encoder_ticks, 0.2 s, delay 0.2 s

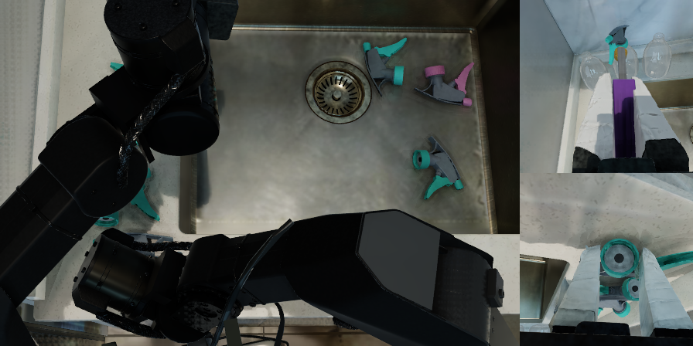R joints 65 119 -83 24 -30 -137, 265 41 229, 33 18 -93, -21 97 11, 31. L joints -58 134 -155 15 54 20, 498 -39 513, 95 -8 -32, -16 -96 -23, 16. Camera 149 -25 1063, 24 -10 -97, -19 -98 5
2787,3401,1101,2317,1707,494,31,1387,3568,281,2223,2659,2274,16

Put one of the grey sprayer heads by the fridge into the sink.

2785,3311,1134,2371,1740,591,15,1387,3568,281,2223,2659,2274,0
